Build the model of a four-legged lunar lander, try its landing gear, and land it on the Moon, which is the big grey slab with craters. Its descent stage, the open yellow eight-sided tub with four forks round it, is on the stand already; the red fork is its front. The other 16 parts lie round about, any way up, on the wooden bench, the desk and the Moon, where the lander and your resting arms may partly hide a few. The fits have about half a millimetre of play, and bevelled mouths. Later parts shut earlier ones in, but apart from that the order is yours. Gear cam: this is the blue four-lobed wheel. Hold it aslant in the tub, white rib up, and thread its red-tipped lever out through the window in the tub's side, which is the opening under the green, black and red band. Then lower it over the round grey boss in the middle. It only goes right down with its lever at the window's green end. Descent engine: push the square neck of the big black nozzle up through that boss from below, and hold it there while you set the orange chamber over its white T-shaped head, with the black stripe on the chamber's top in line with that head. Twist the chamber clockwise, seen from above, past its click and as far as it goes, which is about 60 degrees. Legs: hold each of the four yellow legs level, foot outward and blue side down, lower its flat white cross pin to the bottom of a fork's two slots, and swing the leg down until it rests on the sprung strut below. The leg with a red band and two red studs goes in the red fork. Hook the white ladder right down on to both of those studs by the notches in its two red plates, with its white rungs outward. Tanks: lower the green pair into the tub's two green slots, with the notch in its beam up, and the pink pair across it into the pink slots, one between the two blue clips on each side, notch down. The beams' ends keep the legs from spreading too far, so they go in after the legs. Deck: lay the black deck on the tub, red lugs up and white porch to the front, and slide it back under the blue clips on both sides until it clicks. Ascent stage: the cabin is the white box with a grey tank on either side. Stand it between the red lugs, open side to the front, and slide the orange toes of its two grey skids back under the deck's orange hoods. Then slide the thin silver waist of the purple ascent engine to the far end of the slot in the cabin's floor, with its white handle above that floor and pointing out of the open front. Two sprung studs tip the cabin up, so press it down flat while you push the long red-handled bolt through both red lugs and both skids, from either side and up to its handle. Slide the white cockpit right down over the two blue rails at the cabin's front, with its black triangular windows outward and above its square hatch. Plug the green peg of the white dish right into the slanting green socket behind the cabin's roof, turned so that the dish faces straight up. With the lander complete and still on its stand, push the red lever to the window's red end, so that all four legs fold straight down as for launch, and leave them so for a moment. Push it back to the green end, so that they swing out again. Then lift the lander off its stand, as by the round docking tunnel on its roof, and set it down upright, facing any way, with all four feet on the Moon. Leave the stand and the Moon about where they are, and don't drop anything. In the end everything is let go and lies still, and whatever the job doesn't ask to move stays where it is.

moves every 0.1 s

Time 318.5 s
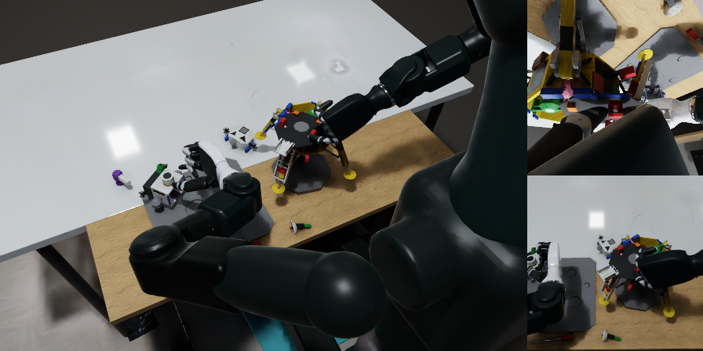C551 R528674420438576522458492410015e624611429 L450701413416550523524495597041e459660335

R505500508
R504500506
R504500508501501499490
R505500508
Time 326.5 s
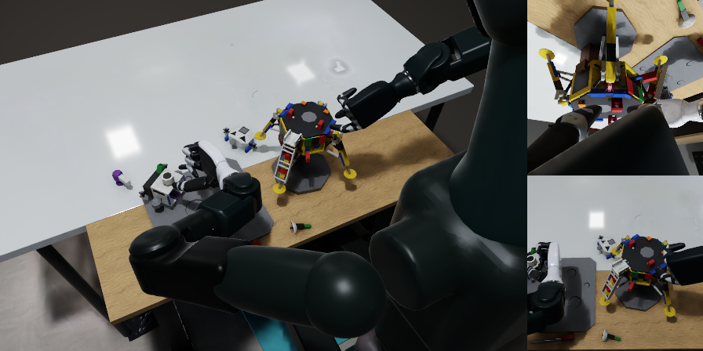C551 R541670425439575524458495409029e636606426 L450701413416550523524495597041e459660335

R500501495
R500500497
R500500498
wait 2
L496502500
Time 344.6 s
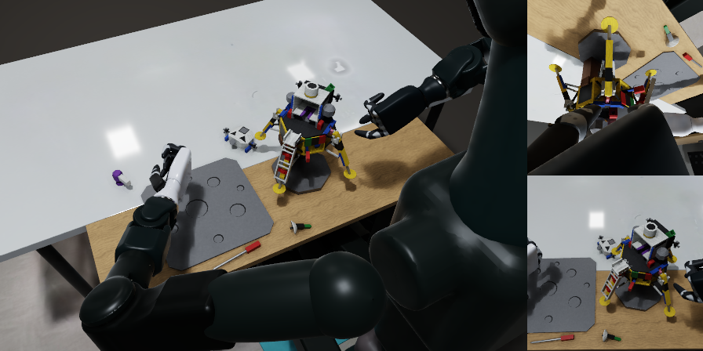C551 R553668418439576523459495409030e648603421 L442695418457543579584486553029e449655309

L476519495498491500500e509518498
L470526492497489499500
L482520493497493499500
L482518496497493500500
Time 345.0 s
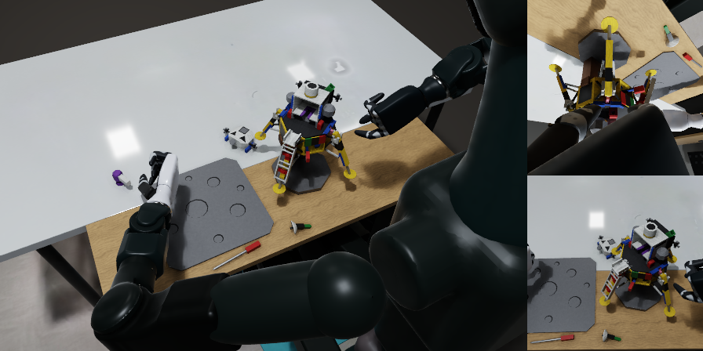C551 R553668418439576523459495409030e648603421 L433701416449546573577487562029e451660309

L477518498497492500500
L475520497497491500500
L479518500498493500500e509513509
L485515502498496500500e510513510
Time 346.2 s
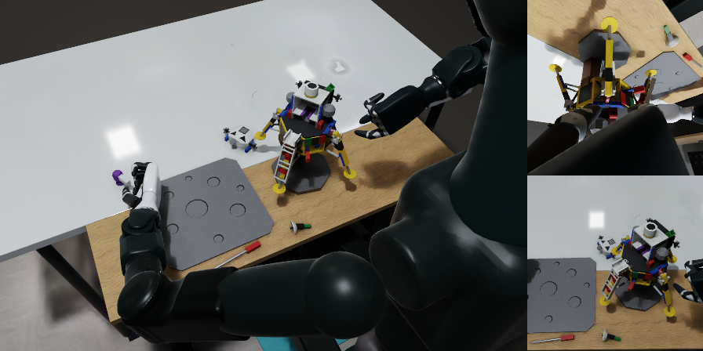C551 R553668418439576523459495409030e648603421 L419714417440549562567490573029e457667318

L498505504
L500503503
L502501502e504505501
L502500501e503504499
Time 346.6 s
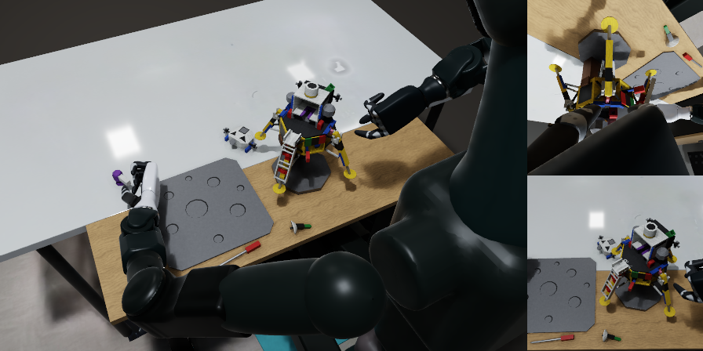C551 R553668418439576523459495409030e648603421 L418714418439548563568490573029e458668320

hold
L502504498
L502504499
L502502499
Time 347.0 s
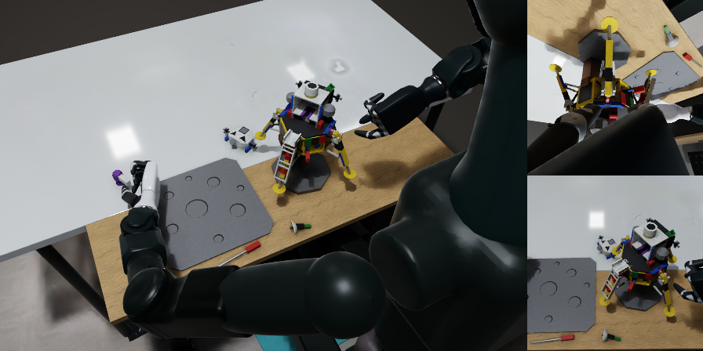C551 R553668418439576523459495409030e648603421 L418714418440549563568490573029e458668320

L501502500
hold
hold
hold
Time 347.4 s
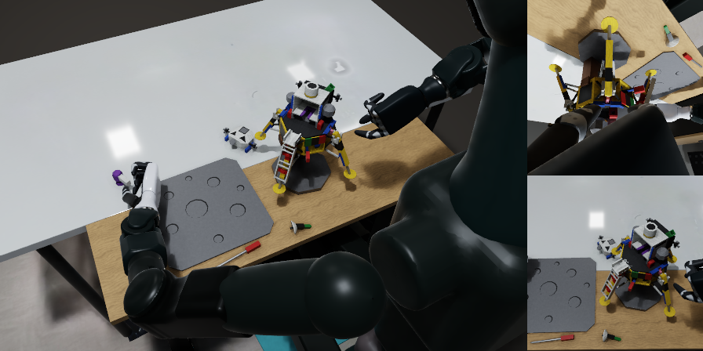C551 R553668418439576523459495409030e648603421 L419715418440549563568490573029e459668320

hold
L498501502499500501500
L495504504
L494505507
L494504509
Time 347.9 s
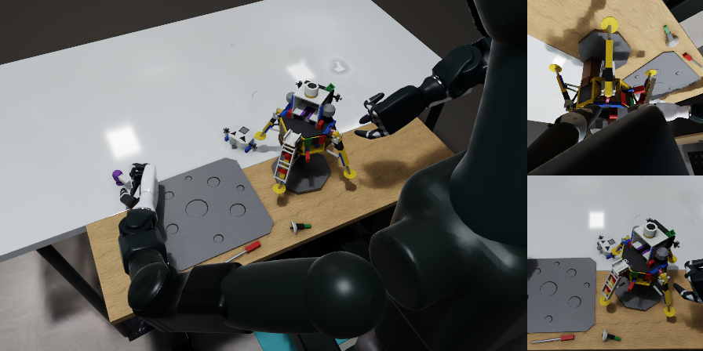C551 R553668418439576523459495409030e648603421 L417717419439550562568492573029e460668323

L497501507
L497500506
L496500506
L494502506
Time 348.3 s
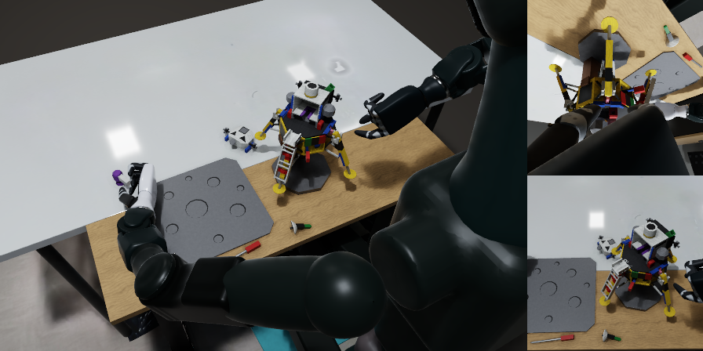C551 R553668418439576523459495409030e648603421 L415718420439550562568492573029e462668328

L495502507
L496501507
L498499506
L499497504
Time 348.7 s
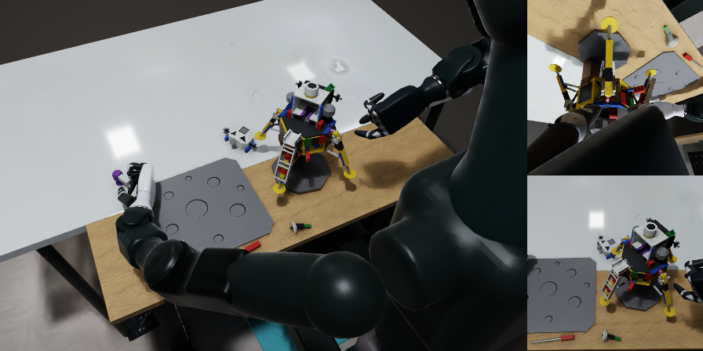C551 R553668418439576523459495409030e648603421 L414720422439550562568492573029e464668333

L499497503
L499498501
L500498501
L500497501
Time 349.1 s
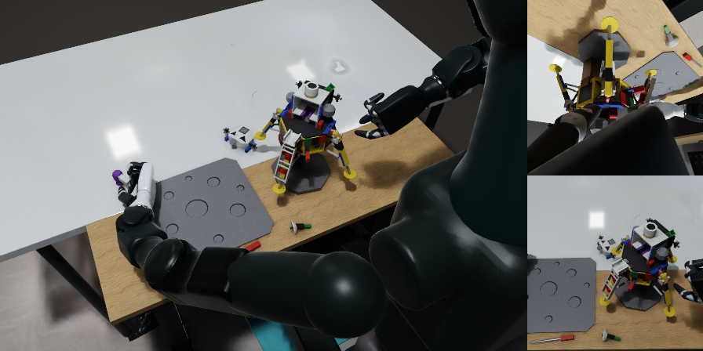C551 R553668418439576523459495409030e648603421 L414719422440549563569492572029e464668334

hold
hold
L498501499500499499474
L499501499500499499474
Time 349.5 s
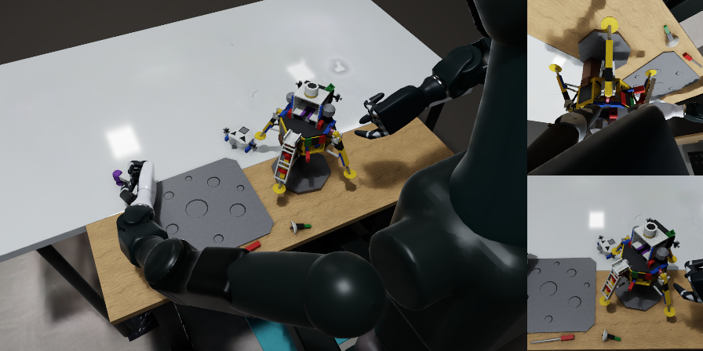C551 R553668418439576523459495409030e648603421 L414719423440549563568491572012e464668334

L500500500500500500493
L500501500500500500493
L500500500500500500493
hold
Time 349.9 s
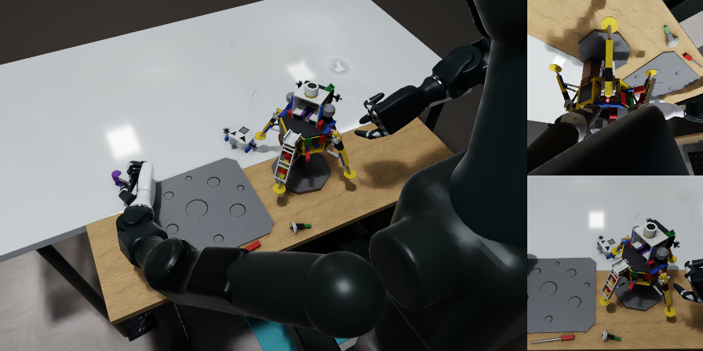C551 R553668418439576523459495409030e648603421 L414719423440549563568491573012e464668333

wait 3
L499491499
L498482497499500499493
L508470497501505500493
L517464497504510502493
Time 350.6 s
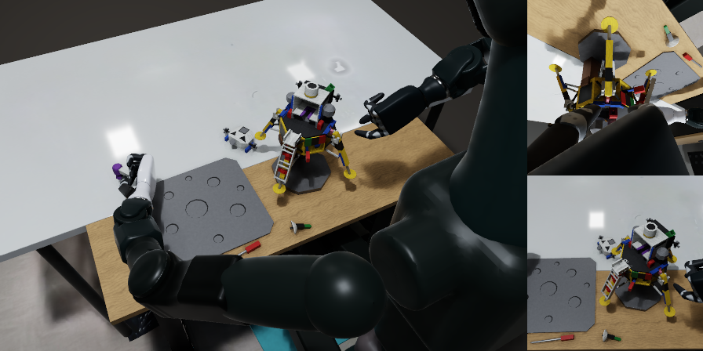C551 R553668418439576523459495409030e648603421 L417711423443549566571490569012e459665326

L531465497505515502493
L539470495504517501493
L538476495503517500493
L535481495502515499493
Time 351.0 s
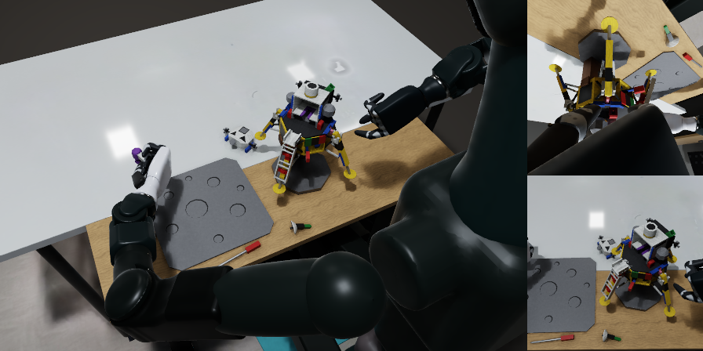C551 R553668418439576523459495409030e648603421 L431699423458544579585487552012e453662316

L530484496502513500493e497499487
L536479497502515500493e497498488
L541475498503517500493
L540474498503517501493
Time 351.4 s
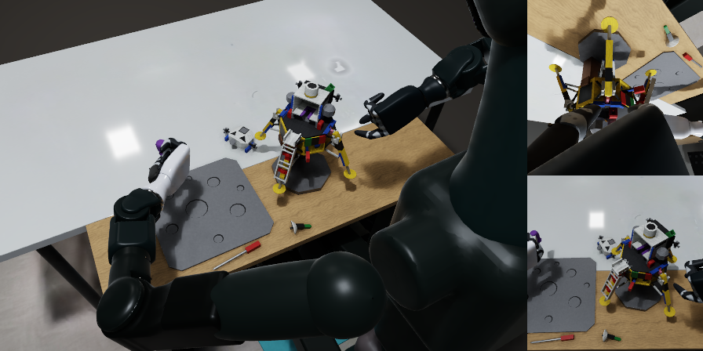C551 R553668418439576523459495409030e648603421 L446692421477543587594485532012e452660312

L533477498502514501493
L530480499501513501494
L532479500501513501494
L533479499501514501494
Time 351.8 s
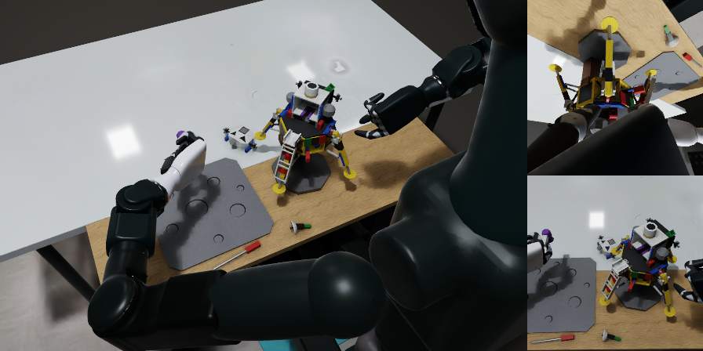C551 R553668418439576523459495409030e648603421 L459685420493542591598486514012e450657312

L532479499501513501494
L531480499501513501494
L533479499501514501494
L531480500500513501494
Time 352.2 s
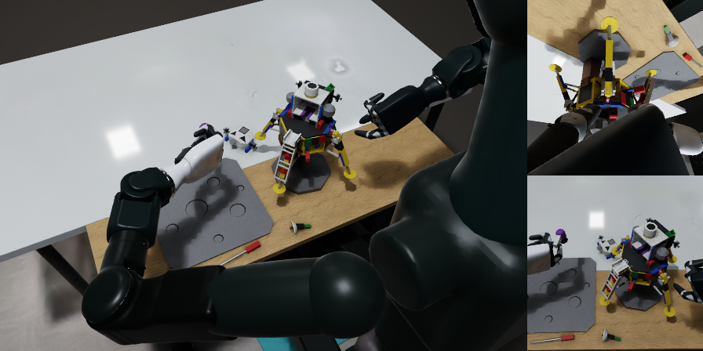C551 R553668418439576523459495409030e648603421 L471678419509542591599487496012e448654314

L531479500500513501494
L533479500500513501494
L533479499500513501494
L533479499500513501494
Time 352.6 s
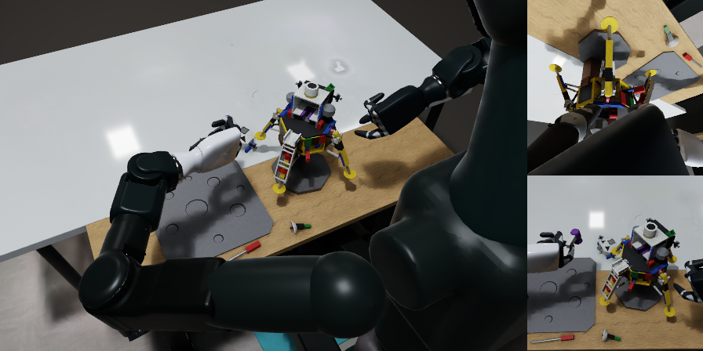C551 R553668418439576523459495409030e648603421 L483672418523543587597488480012e447650318

L534479500499514501494
L534479500499513501494e497478519
L535479500499514501494e497476521
L535480499499514503494
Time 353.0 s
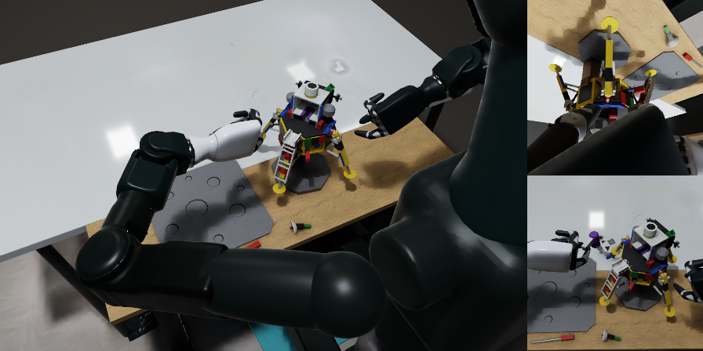C551 R553668418439576523459495409030e648603421 L495666417538547580592488463012e447643325

L533480500499513503494
L535480500499514502494
L535482499499513501494
L530484500499511501494e503476522
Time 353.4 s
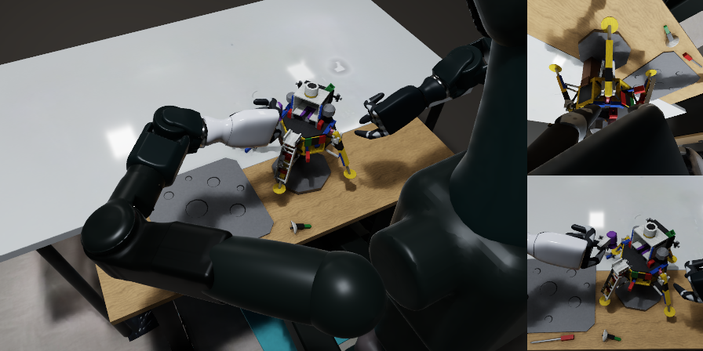C551 R553668418439576523459495409030e648603421 L507660416549549572585488449012e448638332

L525490500499509501494e503475520
L519495501499508503494
L516496501499506502494
L514497501499505501494
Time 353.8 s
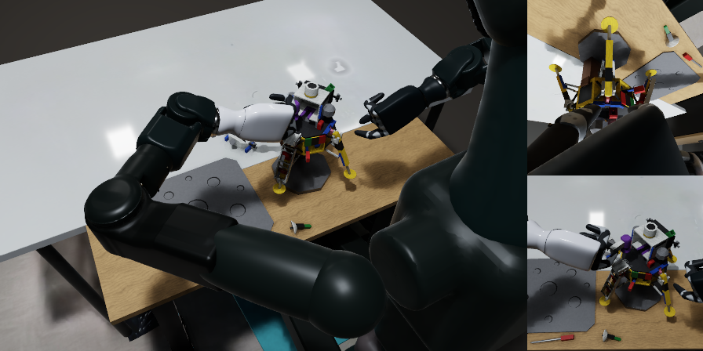C551 R553668418439576523459495409030e648603421 L514658416555552566580489441012e449632338

L509501500500503500494
L505505501e501490505
L502508501e500489504
L499508502
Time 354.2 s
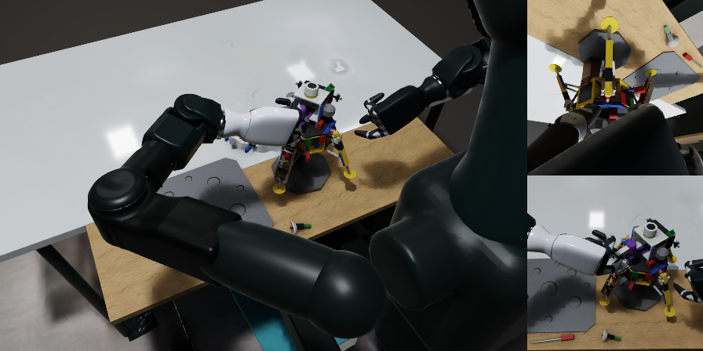C551 R553668418439576523459495409031e648603421 L517661416557552563579489439012e450631340

L499506502
L500503502
hold
Le500494502
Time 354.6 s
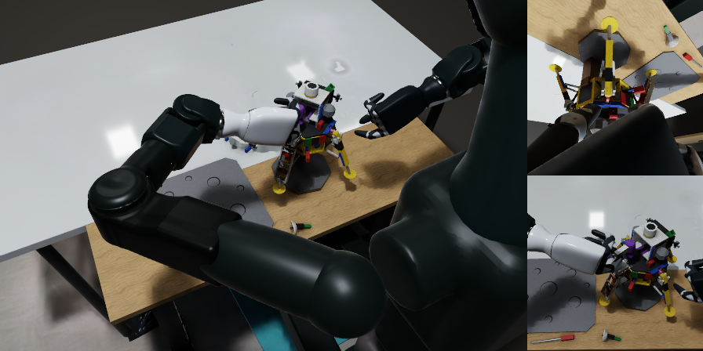C551 R553668418439576523459495409031e648603421 L516662416557552564579489439012e450630340

Le500494502
hold
L500497502
hold
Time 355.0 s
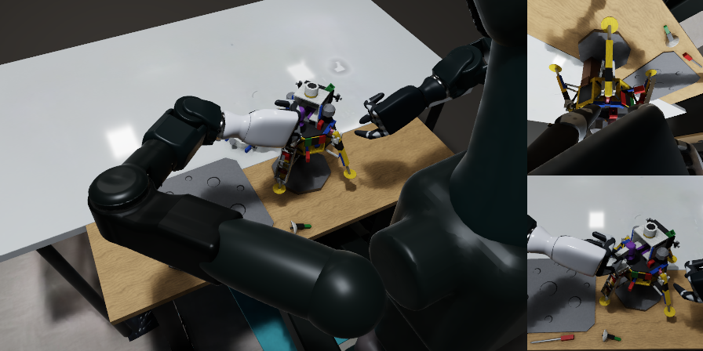C551 R553668418439576523459495409031e648603421 L517663416556552564579489439012e450630341

hold
hold
hold
hold
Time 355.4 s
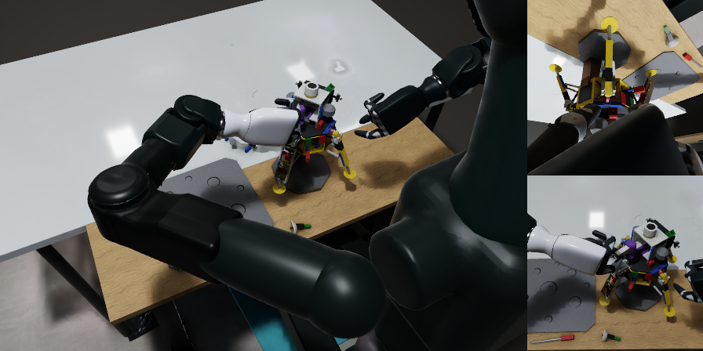C551 R553668418439576523459495409031e648603421 L517662417557552564579489439012e450629341

hold
L501503500499500501494
L502506502
L503508502
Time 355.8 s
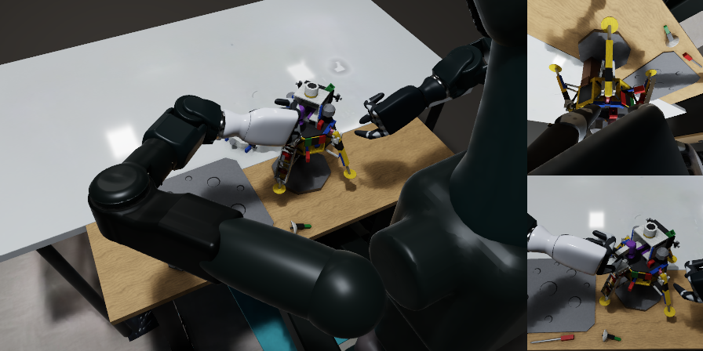C551 R553668418439576523459495409031e648603421 L517663417556552564579489440012e451629341

L503509502500501501494
L502507501e502496505
L502507501e502495505
L502507502500501502494
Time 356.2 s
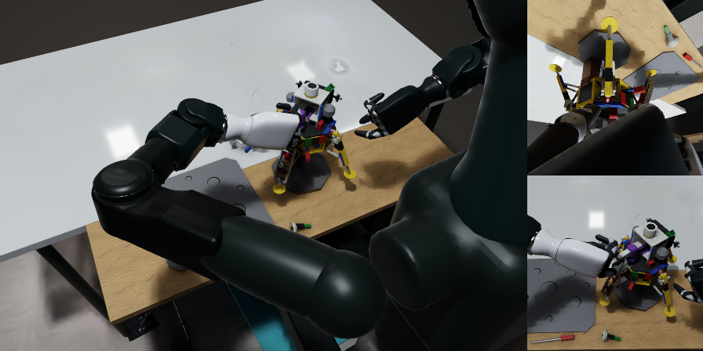C551 R553668418439576523459495409031e648603421 L517666418556553564579490439012e451629343

L503504502
L503504502
L503506503
L502505502
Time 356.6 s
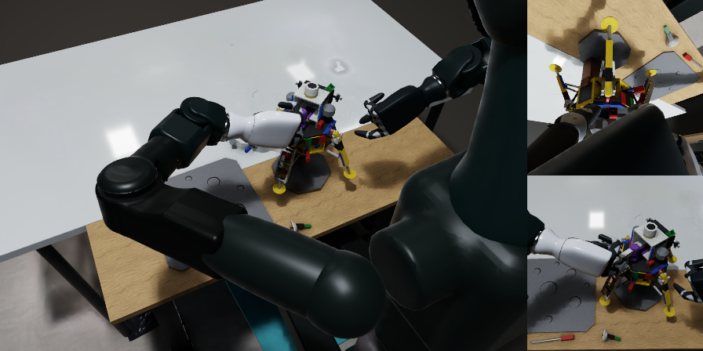C551 R553668418439576523459495409031e648603421 L518666419556553564579491439012e452629344

L502504501
L501503500
L500502499
L500502499
L500502499
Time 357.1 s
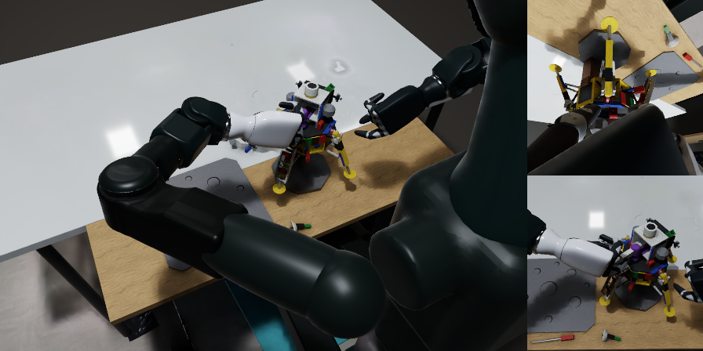C551 R553668418439576523459495409031e648603421 L518667419556553564579491439012e453629345

hold
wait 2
L503501500500499498494
L505501500501498497494
L504501502
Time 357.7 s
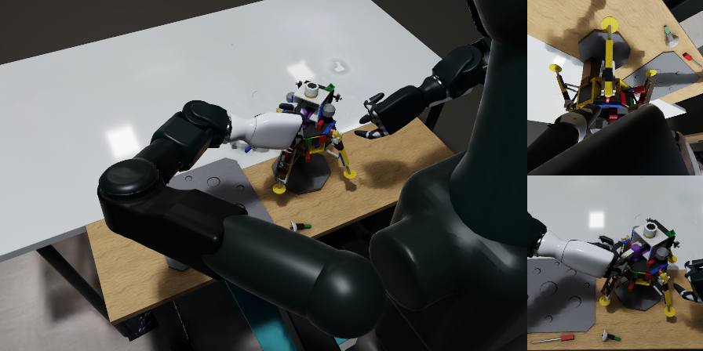C551 R553668418439576523459495409031e648603421 L519668419555552565580490440012e453630344

L503500502
L502499503
L502499503
L503498504
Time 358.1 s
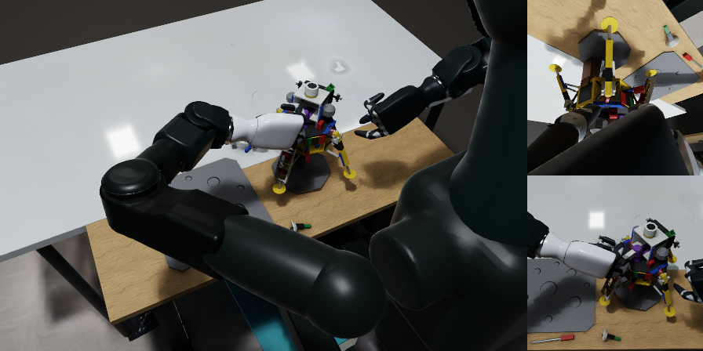C551 R553668418439576523459495409031e648603421 L520668420555552565580490440012e453631345

L503498505
L500500500
L500500500
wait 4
L500497499
L499496498
L499496498
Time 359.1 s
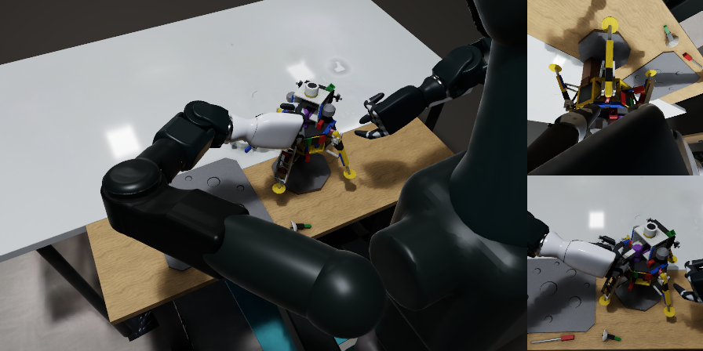C551 R553668418439576523459495409031e648603421 L519668420556552565579490440012e453631345

L499496498
L500496499
L499497500
L499498501
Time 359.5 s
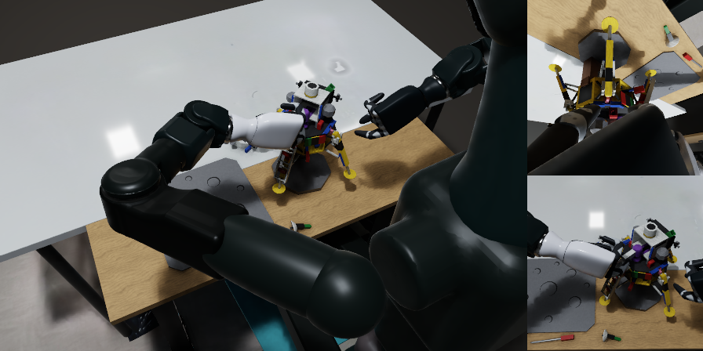C551 R553668418439576523459495409031e648603421 L520667420556551565579490440012e453631345

hold
L500498500
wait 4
L501500503
L501501505500499501494
L503501505
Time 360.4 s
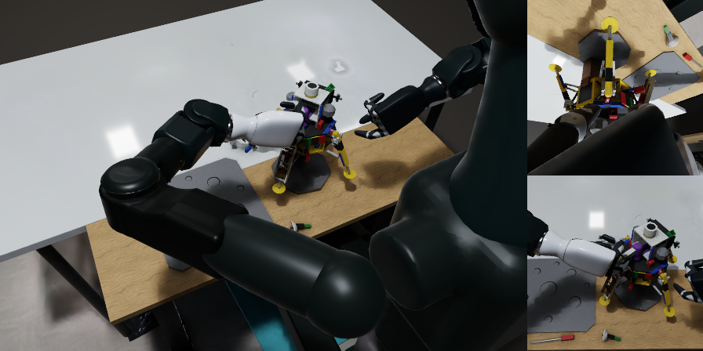C551 R553668418439576523459495409031e648603421 L519667421555552565580490441012e453630345

L504501504
L504502505
L500500500
L500500500
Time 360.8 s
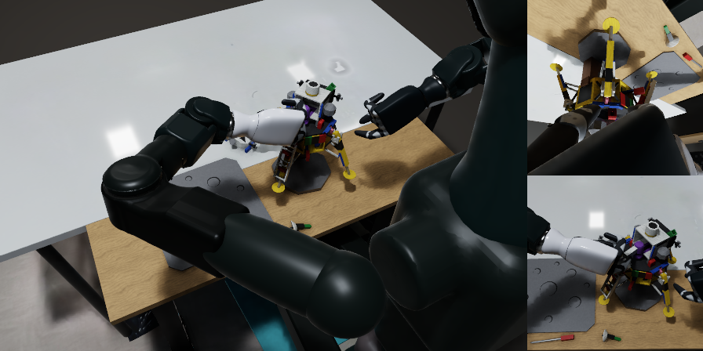C551 R553668418439576523459495409031e648603421 L520667421555552565580490440012e453630346

hold
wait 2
L501502499
L500504497
L500505497
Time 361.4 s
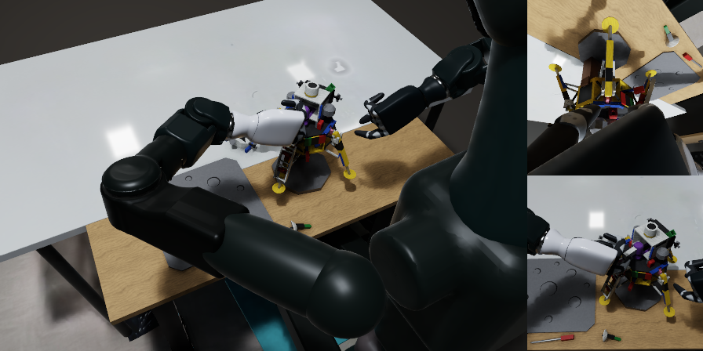C551 R553668418439576523459495409031e648603421 L520667421555552566580490441012e453630346

L501504498
L500503500
L500502502
L501502503
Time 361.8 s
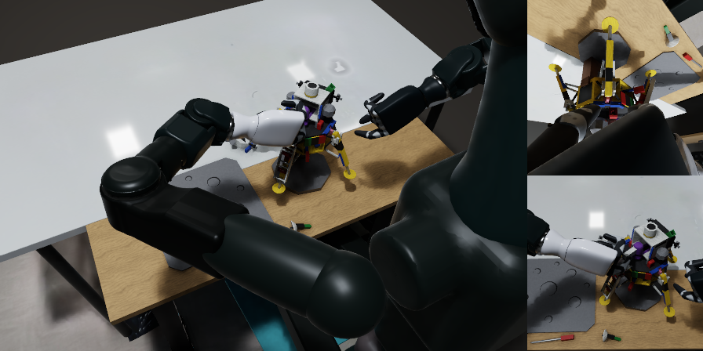C551 R553668418439576523459495409031e648603421 L520667421555552566580490441012e453630345

L500500500
L500500500
L500500499
hold
L499502498
L498504497
L499505497
L501504498
L501504499
L499505500
L498504500
L500504499
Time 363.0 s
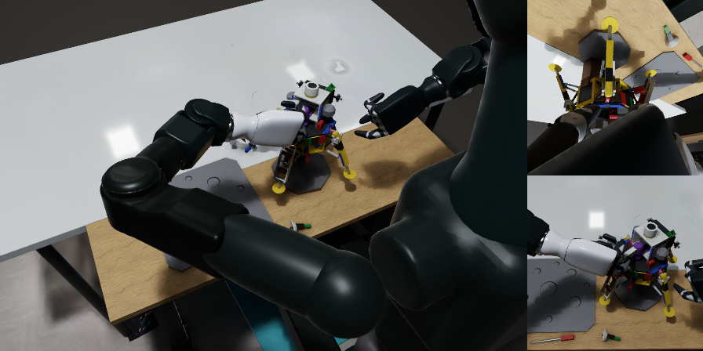C551 R553668418439576523459495409031e648603421 L520667421555551566580490441012e453631345

L500504499
L500504499
L500503499
L500503499
L500502499
L500502499
